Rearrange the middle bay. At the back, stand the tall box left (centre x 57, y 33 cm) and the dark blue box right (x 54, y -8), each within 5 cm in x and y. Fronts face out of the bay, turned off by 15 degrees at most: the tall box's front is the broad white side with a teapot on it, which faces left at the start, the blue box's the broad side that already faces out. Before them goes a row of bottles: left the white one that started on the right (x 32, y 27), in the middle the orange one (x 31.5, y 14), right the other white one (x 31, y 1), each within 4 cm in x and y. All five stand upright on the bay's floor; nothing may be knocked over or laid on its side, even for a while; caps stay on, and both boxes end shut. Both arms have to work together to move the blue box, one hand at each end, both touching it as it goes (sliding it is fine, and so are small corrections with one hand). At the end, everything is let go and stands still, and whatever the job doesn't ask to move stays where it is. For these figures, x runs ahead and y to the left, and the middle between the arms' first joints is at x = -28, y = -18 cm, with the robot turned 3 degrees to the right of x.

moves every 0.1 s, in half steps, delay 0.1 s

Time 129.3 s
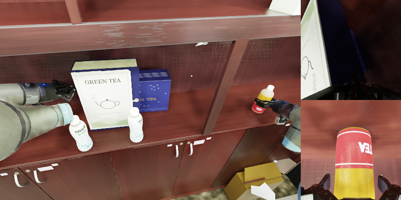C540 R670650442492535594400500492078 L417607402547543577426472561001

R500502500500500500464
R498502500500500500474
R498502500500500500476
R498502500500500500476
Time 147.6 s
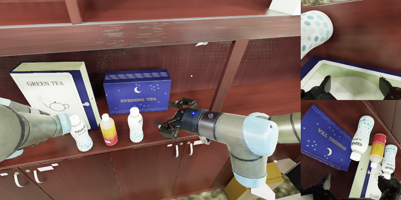C540 R511601357436543564443531423086 L393654385520585549404527493088

L505504505
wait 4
L501500504
L501500506
L500500516500502500500
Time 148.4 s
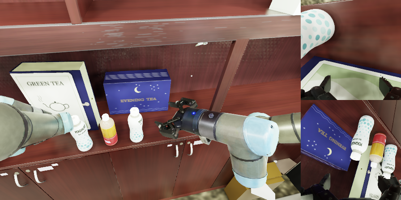C540 R511600357436543564443531423086 L394654386521585548404528492088

L499500522
L496500534499502504500
L492500539499498504500
L491500547499496506500
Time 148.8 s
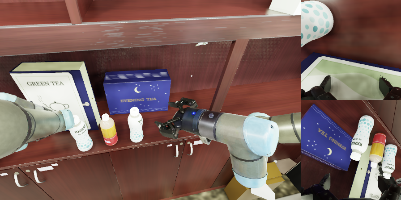C540 R511600357436543564443531423086 L393654391520586547404527493088

L488500549499494506500
L488500549498494508500
L488502549499492506500
L488502549499492506500
